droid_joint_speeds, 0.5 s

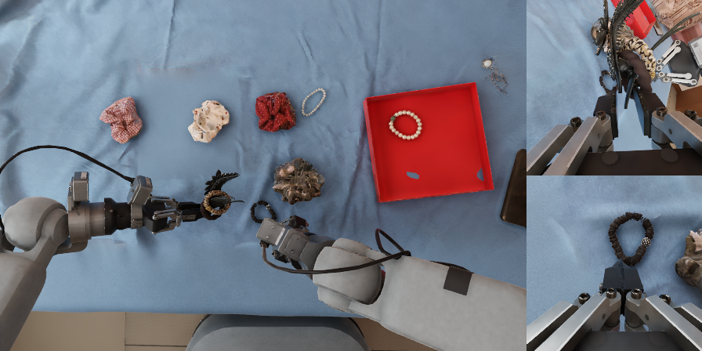R joints 8 58 -88 96 78 -30 12, 392 11 40, 17 34 -93, 90 -44 0, 0. L joints 33 -42 26 -64 -64 32 60, 427 149 104, 5 -90 -44, -47 -41 78, 16. Camera 459 -1 855, 5 4 -100, 1 -100 -4

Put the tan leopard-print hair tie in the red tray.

[0.13, -0.08, 0.06, 0.20, 0.11, -0.14, 0.07, 0.82, 0.00, 0.00, 0.00, 0.00, 0.00, 0.00, 0.00, 1.00]
